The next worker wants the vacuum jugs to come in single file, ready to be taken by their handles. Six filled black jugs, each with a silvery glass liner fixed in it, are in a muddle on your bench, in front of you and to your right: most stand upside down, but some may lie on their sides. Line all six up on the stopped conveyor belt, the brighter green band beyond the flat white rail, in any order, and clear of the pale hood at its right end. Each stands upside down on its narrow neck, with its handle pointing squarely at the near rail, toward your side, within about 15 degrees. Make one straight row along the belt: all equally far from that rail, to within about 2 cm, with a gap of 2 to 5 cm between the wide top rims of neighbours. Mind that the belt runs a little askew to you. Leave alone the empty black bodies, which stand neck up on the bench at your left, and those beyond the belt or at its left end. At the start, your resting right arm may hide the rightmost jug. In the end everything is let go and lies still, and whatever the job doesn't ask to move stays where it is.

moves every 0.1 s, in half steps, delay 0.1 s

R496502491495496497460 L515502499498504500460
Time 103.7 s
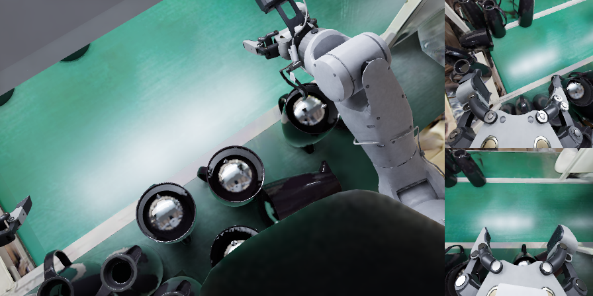C573 R522679368455558568583499556121e592692283 L398676278483560578598499522121e430684168

R495504480489490493460 L529504499496510499460
R491504469486484488460e521470532 L548506497496518499460e479470466
R490506465483480486460e537454544 L557508495494520501460e472458456
R492508463482480479460 L564514491489522502460
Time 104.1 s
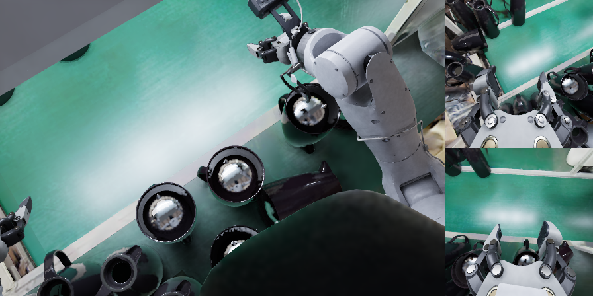C573 R520681363453567558577500563071e594688287 L405677278490562578599499513070e428682166

R493508461480480479460 L569514494492524500460
R497510462483478475473e560398558 L569514494492524500474e477464476
R500510465486478474486e545400552 L569514494492524500487e470454472
R500512467486480474500 L568518492491524504500
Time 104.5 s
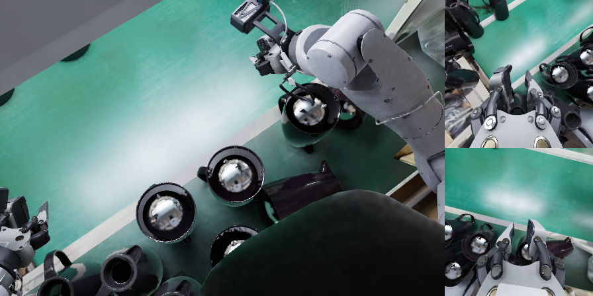C573 R517684353455581538565501576024e604672298 L418679277503566575600499497022e425676161

R496512466485480476500 L569518494491526502500
R493514461485478476500 L571516495491526502500e476466496
R493516461488478474500 L569514496493524502500e470458495
R493518461490478473500 L567518494493524502500
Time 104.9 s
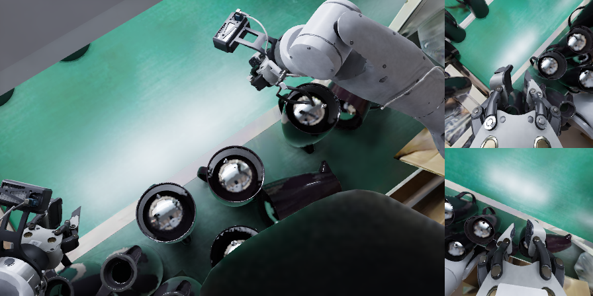C573 R515687344465591521553501585022e605657305 L432682276515570570598500479021e420670160

R491518461490476473500 L567518494491524502500
R489520460490476473500 L569518494493524502500
R489520460491476471500 L569516494493524504500e477474519
R488524458493476471500e444426517 L569518494493524504500e476476523
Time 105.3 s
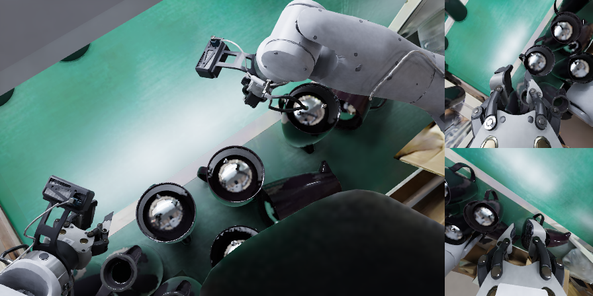C573 R513692335480598507538501593022e599643310 L446686275525574563593500464021e417667162

R485524459494476472500 L565518495495524505500
R487524462496476472500 L567520496495524503500
R487526460496478472500e429448503 L569520496495524503500
R490524467498482475500e434452500 L569520496495526505500e491504545
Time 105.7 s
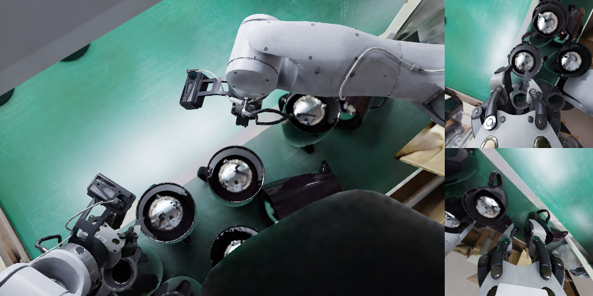C573 R510698326499600500522500598022e588633312 L460690274532577555586500449021e414666169

R490520473499482479500 L569520494495526505500e489500547
R491518477498484483500 L565522495495524505500
R494518476497488485500 L567522496495524505500
R494514482501490486500 L567522496495524505500e501510554
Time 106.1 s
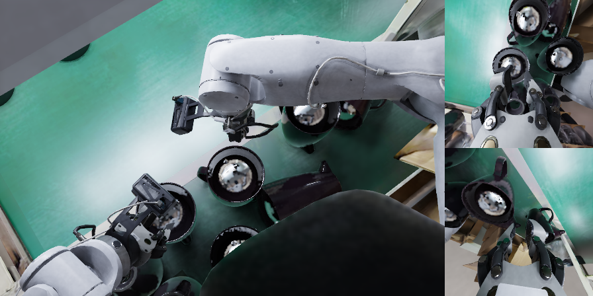C573 R508702320513599498511500599022e577627312 L473695272538581545576500435021e414668178

R494512484501490488500e459472490 L567524496495522505500e497500555
R495510486500492490500e464470489 L563526497497522505500
R496508491502492490500 L565526495497524505500
R497504495501496494500 L540516497497514503500
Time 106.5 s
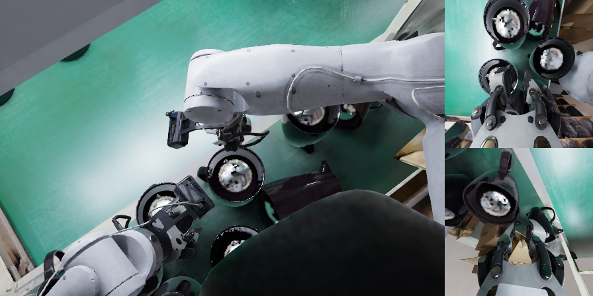C573 R507705317521598499505500600022e569622310 L487700271542583536564501423021e414670188

R499504494501496496500 L535514498497512503500e491482535
R501506494e478468488 L535516500497512503500e488476540
R499506494499496496500e473460485 L534518496497514505500
R501498504503496495500 L521510499500508502500
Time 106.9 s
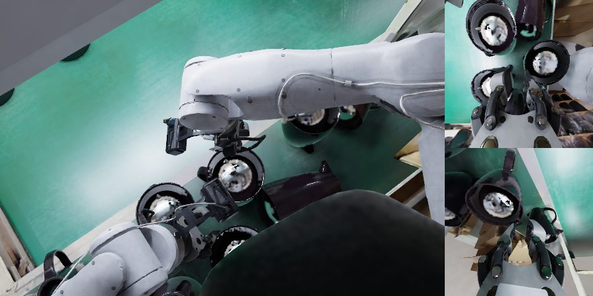C573 R507706315523597499503501600022e566620309 L495703271543585530557500418021e415670196

R497500503 L518508500500508502500
R498502500 L518510500500506502500e492478525
Re481468485 L519510498500506502500e488472526
R500502498e476460480 L509508498499506504500
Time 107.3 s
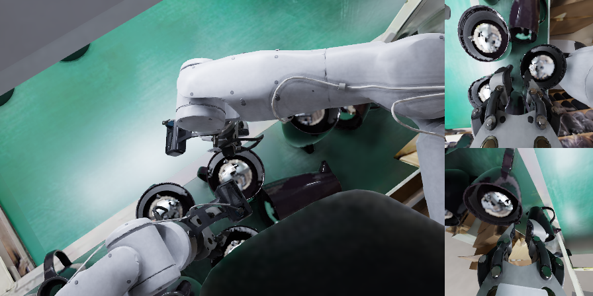C573 R507707315524597499502501600022e563617308 L499705270544585528552501415021e415669201

R502496507503498497500 L510506500
R501498502 L512506501500504502500
R500500500 L510506500500504502500e493482519
Re481474483 L510506500500504502500e491476520
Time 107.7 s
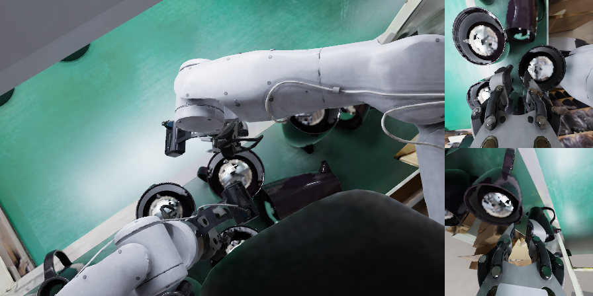C573 R507707315525597500501500600022e560612305 L502706270544586526549501413021e415668204

R500502498500498498500e476470480 L504506499500504502500
R502498507
hold
hold
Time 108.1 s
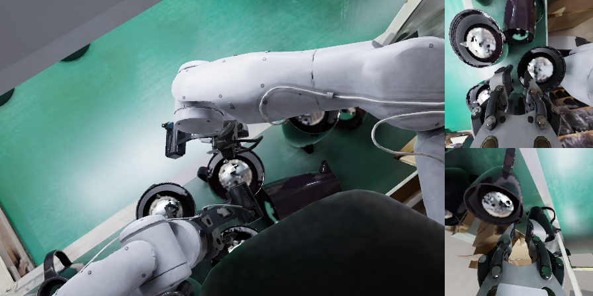C573 R507707315526597500500500600022e558609303 L503707270544587525548501412021e414665206

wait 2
R501516504
R502534509
R505554505
R504562501
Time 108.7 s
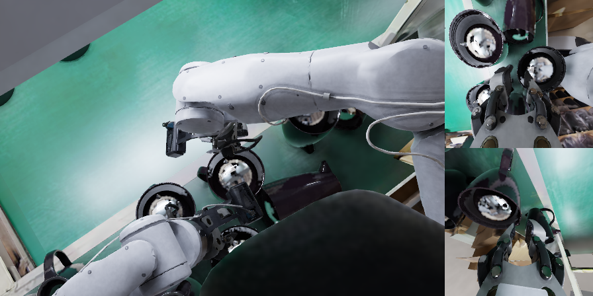C573 R507711316525597500500499600022e557610303 L503707270544587525548501412021e414665206

R505552497e480522499
R503540497e483514496
R502520499500500498479
R502508499500502498479
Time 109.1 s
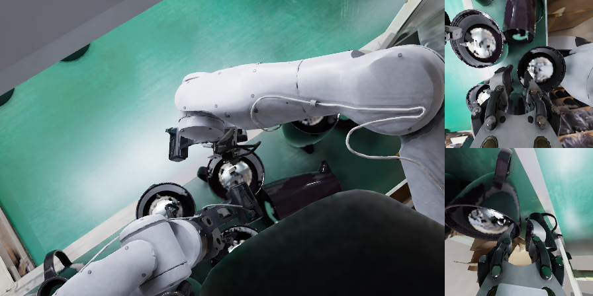C573 R507720316525597500500500600016e554614304 L503707270544587525548501412021e414665206

R500502500500502500490
hold
hold
hold
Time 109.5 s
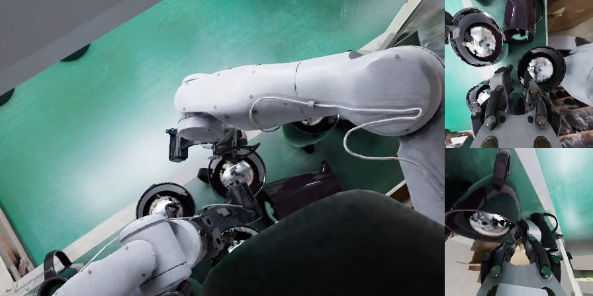C573 R507720316526597500501500600004e554615304 L503707270544587525548501412021e414665206

R502488499494500501498
R500474498486500499498
R500454500490500500498
R497442503
R498458501
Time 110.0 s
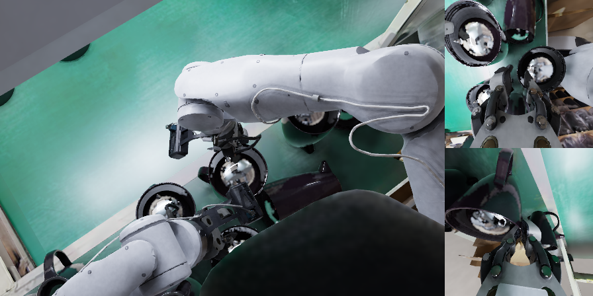C573 R508715316526596494501506600004e555614304 L503707270544587525548501412021e414665206

R496482501e498482493
R500496498e495490495
R500496500
R500496500
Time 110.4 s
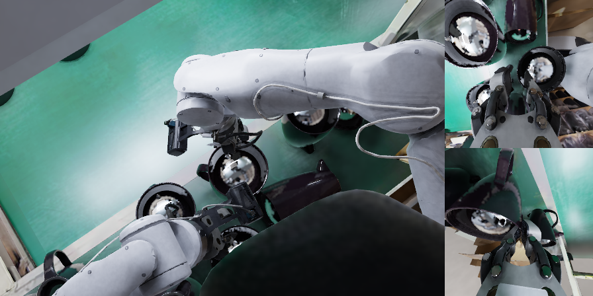C573 R507711316526596494501506600004e556611303 L503707270544587525548501412021e414665206

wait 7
R494498517500490500498
R490498535500480500498
R487502554502472500498
R485504562500466500498
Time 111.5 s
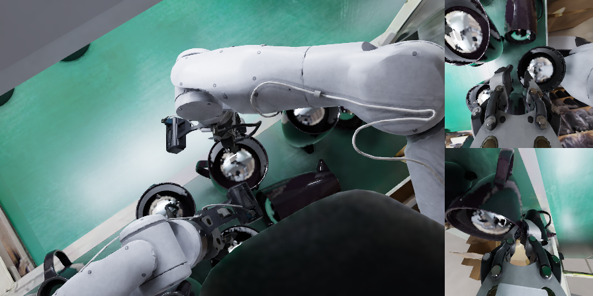C573 R506710321526597497490506599004e554611303 L503707270544587525548501412021e414665206

R484504566500464500498e473516493
R484502566502464500498e473514491
R489496563509464504498
R493490556513464507498
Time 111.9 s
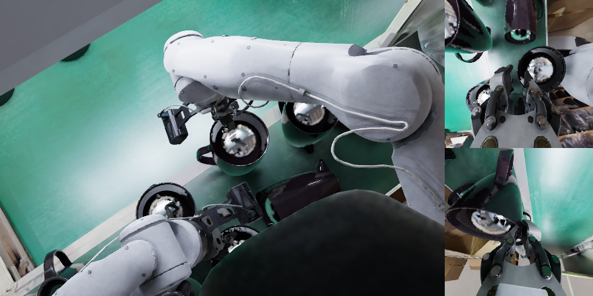C573 R502710334525597505463505593004e551614302 L503707270544587525548501412021e414665206

R498486551513464507498
R497484553513464507498
R498488551511464507498
R498490549509464504498e533508516
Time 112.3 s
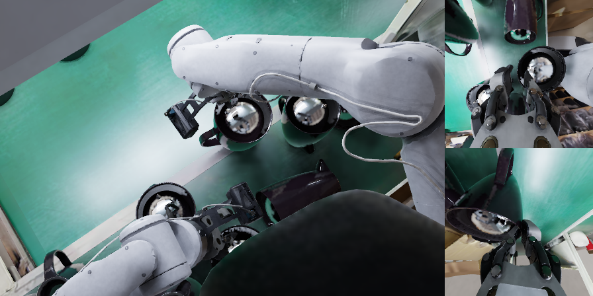C573 R501708345516597520439494579004e554612303 L503707270544587525548501412021e414665206

R500492549508464500498e529514517
R499498547504464499498
R499504547503464497498
R502506550501464494498
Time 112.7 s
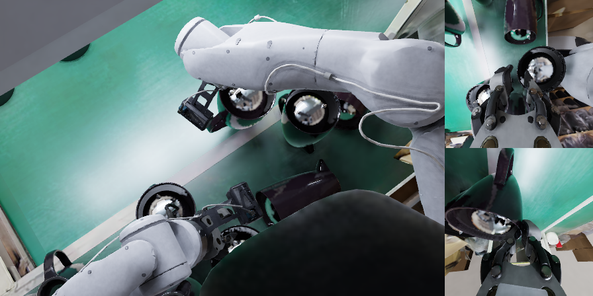C573 R500706355510595529419491558004e558614305 L503707270544587525548501412021e414665206

R507510549500464492498
R511502558503460488498
R512502559503462488498
R514508551498464489498
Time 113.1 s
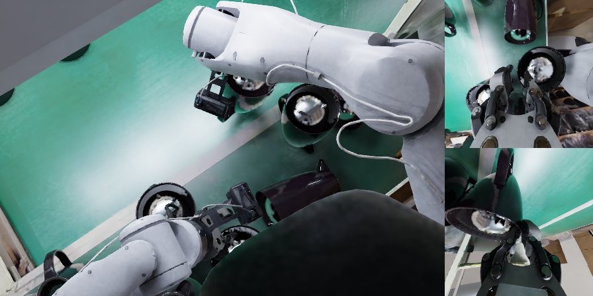C573 R501708364506595530406496534004e555614304 L503707270544587525548501412021e414665206

R518512545496464491498
R522510546498464491498e475508492
R530508546498462491498e485506494
R536504546500460490498
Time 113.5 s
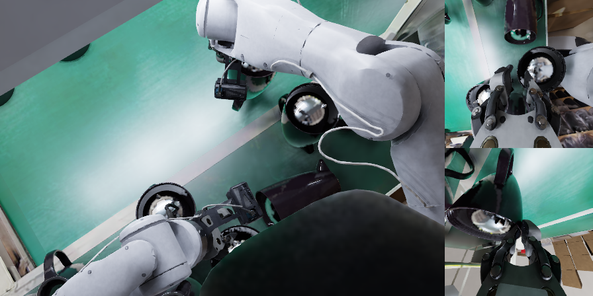C573 R503710373503596528400501506004e552616303 L503707270544587525548501412021e414665206

R542502545499462494498
R546504538497462495498
R554502540499464496498
R557502538501464496498
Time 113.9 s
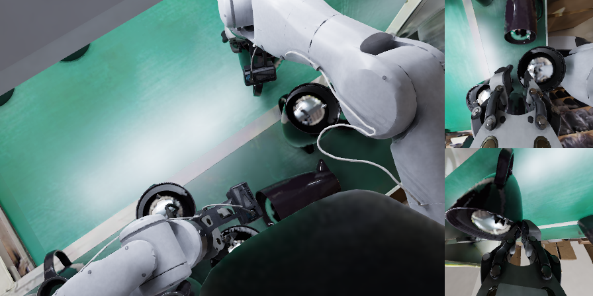C573 R510710380498596527403504477004e554617305 L503707270544587525548501412021e414665206

R564502534500462498498
R568500533500462498498
R576498533500464498498
R577498531500466498498
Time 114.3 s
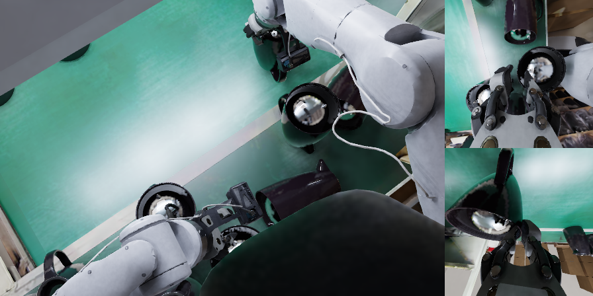C573 R522711386491596525414505449004e562617307 L503707270544587525548501412021e414665206

R577500529502468500498
R576502527504468501498
R550500516502482499498
R544504513500488498498
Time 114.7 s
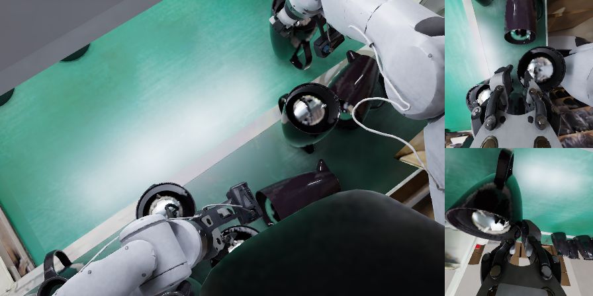C573 R535712390486596523428506431004e569617309 L503707270544587525548501412021e414665206

R540506514500482500498
R552512517500484498498
R533510510499490498498
R523508508500492500497
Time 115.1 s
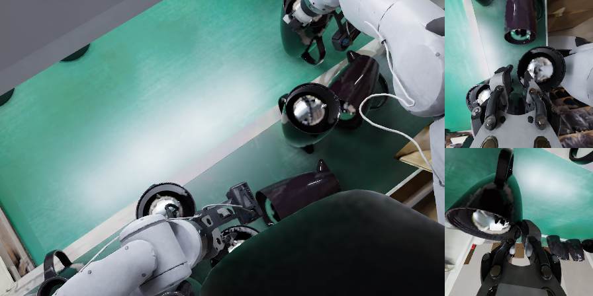C573 R542713392484596521436506423004e573619310 L503707270544587525548501412021e414665206

R523506508500492500498e519512505
R527508507500492500498
R519506505
R517506504500494500498
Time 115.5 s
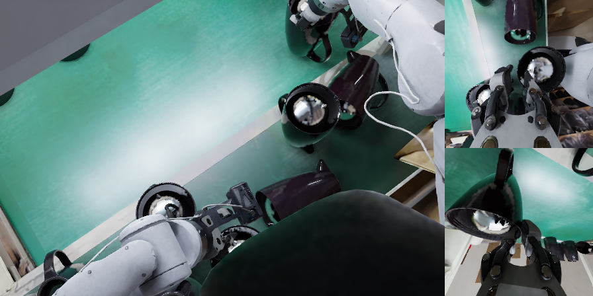C573 R546714393482596520441506420004e576621311 L503707270544587525548501412021e414665206

R517506506500494498498
R519506507500494498498
R517506504
R512504503
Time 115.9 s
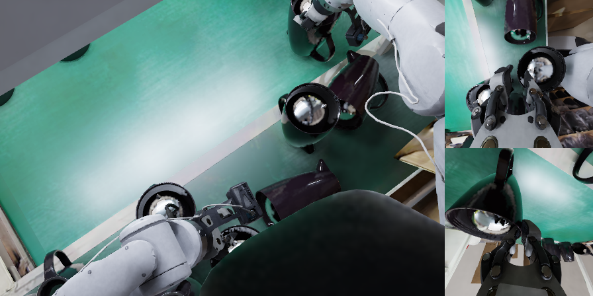C573 R549715394482596519444506417004e577623311 L503707270544587525548501412021e414665206

R508502502
hold
hold
hold
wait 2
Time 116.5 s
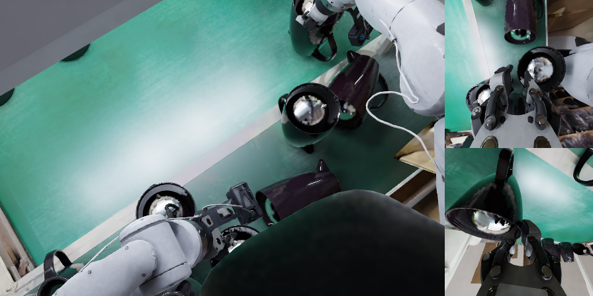C573 R550715394482597519444506417004e577623312 L503707270544586525548501412021e414665206

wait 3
R501512502501506502497 L501518504
R503524503501514502497 L502536509
R504526499500510502497 L503554505
R499522496 L502562500
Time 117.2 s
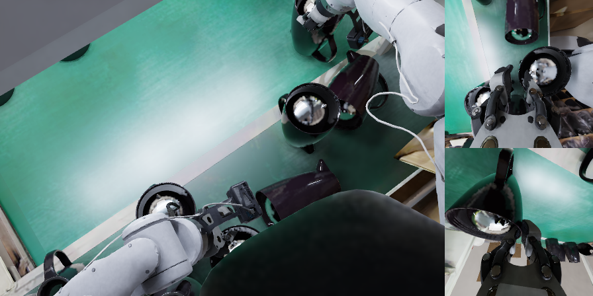C573 R551718395482596521440506420004e577624312 L503711272544586525548502412021e415666205

R498514500 L501554496
R498510500 L499540496
R499508498500500500516 L500520498498500500479
R497508497498500500516 L500508498498500501479
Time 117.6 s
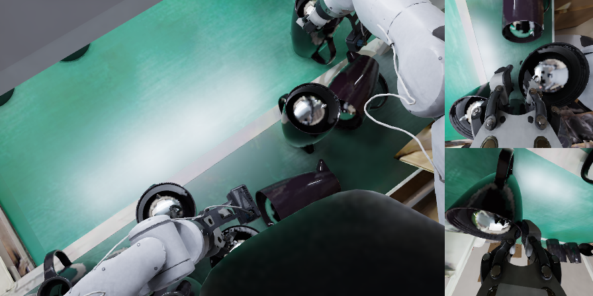C573 R551719395482596521439506421005e577626312 L503720272544586525548501412015e416669204

R499508496498500500512 L500502498500500500490
R497506495
R498504493
R499502496
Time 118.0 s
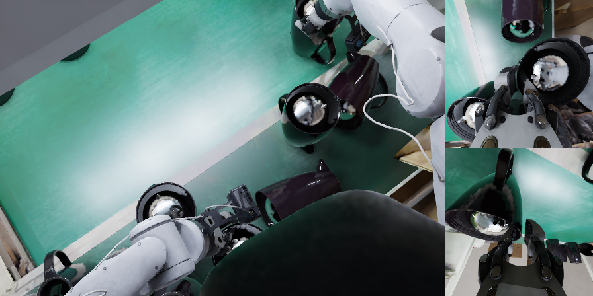C573 R551720395482596521439506421018e577626312 L503721272544586525548501412003e416669204

hold
R500488498 L500488500491500496497
R500474498 L500474498483500492497
R500448498 L501450506491500496497
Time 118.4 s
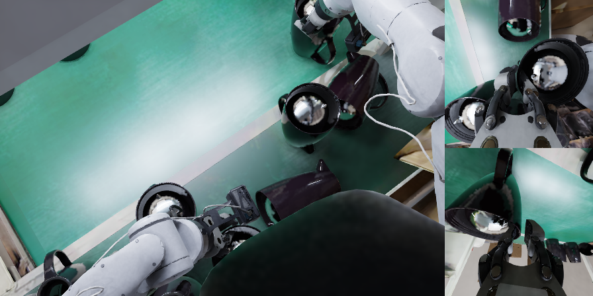C573 R551719395481596521440506421018e578625312 L503720270545587520547495412003e416669204

R500430498 L500436510
R500450500 L504454509
R498482500 L503480505e494486507
R501504494 L504494501e495490503
